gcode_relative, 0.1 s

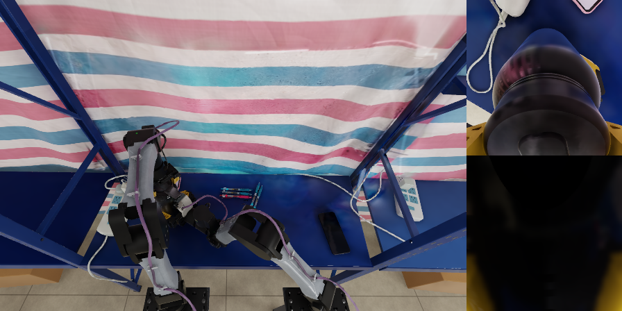R 322 290 64, 54 84 -8, 84 -54 0, 90. L 324 297 195, -2 -1 -100, 68 -74 -1, 68. Camera -71 71 876, 62 -2 -78, 0 -100 3

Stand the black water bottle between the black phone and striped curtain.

T1 G91 G1 X0.9 Y-0.2 Z0.0 A0.0 B0.0 C0.0 S70.5
T2 G91 G1 X0.0 Y0.0 Z0.0 A0.0 B0.0 C-0.1 S55.9
